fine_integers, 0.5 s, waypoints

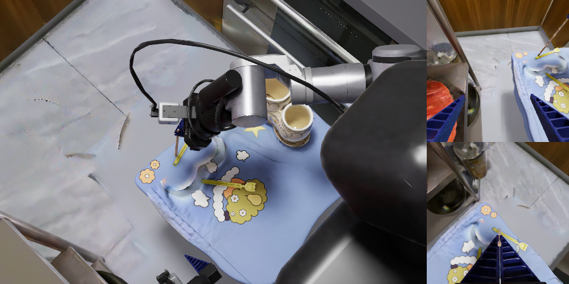R 438 -14 198, 40 42 -82, 72 -69 0, 4. L 232 223 206, 80 -11 -60, -12 -99 1, 103. Camera 126 197 1347, 20 -21 -96, -73 -69 0
43831,-1414,19771,-25644,-10953,-8089,407,23228,22325,20551,27426,-1622,13781,10340

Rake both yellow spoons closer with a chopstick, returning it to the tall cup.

45555,-5782,19729,-25670,-10981,-8062,0,23228,22325,20552,27426,-1622,13781,10340
